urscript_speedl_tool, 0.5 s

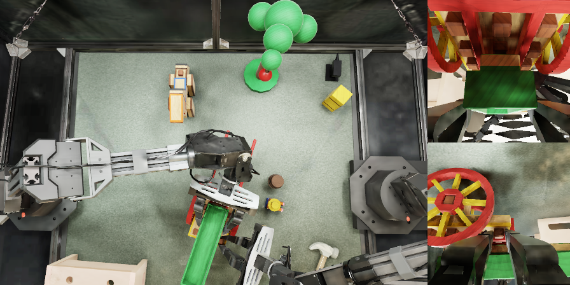R 21 760 -133, -66 71 24, -33 1 -94, 13. L -7 719 -89, -23 67 -71, 95 1 -31, 52. Camera 861, 0 99 15, 100 0 0

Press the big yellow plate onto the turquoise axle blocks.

speedl(in_tool([0.000, 0.000, 0.000, 0.00, 0.00, 0.00]), a=5) # right
rq_move(255) # right
speedl(in_tool([0.001, 0.000, 0.000, 0.00, 0.00, 0.00]), a=5) # left
rq_move(205) # left
